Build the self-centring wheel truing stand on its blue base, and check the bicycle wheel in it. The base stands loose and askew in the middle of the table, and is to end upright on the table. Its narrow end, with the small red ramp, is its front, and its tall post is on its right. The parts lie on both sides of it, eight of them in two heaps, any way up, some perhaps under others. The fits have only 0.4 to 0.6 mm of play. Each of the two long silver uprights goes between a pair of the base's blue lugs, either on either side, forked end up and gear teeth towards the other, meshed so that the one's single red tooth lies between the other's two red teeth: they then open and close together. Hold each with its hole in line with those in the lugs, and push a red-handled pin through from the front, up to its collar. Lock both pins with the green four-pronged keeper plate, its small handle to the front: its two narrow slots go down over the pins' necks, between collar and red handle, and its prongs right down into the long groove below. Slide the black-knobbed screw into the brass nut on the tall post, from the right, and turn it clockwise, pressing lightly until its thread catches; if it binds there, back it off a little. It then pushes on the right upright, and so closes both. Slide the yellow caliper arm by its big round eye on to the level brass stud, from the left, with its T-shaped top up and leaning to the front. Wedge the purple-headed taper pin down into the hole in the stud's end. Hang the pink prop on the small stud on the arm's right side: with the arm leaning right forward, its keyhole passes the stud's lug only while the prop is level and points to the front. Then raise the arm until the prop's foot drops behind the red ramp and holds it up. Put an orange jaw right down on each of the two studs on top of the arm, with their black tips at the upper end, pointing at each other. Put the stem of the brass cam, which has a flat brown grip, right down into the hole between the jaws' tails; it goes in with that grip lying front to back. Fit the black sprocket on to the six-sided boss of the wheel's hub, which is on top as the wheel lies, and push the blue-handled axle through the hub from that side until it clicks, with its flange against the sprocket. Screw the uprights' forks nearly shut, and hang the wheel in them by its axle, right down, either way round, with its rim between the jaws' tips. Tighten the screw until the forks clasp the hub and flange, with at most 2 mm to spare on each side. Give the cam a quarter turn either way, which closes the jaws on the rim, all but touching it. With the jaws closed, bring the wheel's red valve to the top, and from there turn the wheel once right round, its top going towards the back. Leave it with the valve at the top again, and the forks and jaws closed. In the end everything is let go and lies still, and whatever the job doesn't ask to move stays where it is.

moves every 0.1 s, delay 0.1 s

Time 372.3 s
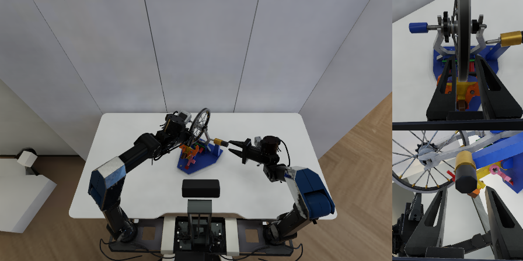C555 R534699366420529553508592462041 L491678373544560567583500445023

hold
hold
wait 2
L503489506503500498476
L506478512506500496476
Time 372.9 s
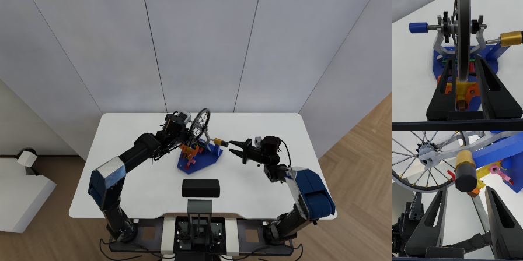C555 R534699366420529553508592462041 L491677373545559567583500445013

L508472516507500495487
L508474516507500496500
L508482518505499497500
L510488518504500498500
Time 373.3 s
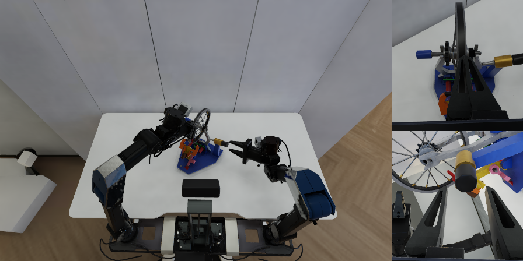C555 R534699366420529553508592462041 L494667377548550572583500444000

L510497519
L509502518
L508505516
L505505510
